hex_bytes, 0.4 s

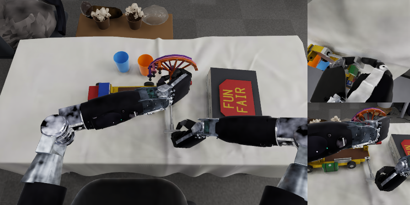R 86 749 224, -55 72 43, -23 36 -90, 11, tips 28 25 141, 16 58 139, 2 26 75, -14 30 76, -32 34 79. L 64 591 367, -2 50 86, 100 -1 2, 19, tips -16 27 139, -5 70 136, 6 33 70, 22 35 69, 39 39 69. Camera 772, 0 91 42, 100 0 0

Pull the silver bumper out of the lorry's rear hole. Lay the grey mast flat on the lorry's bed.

7FA82E7EB800800800FFF800800800800800800800800800800800800800800800800800800800800800FFF800800800800800800800800800800800800800800800
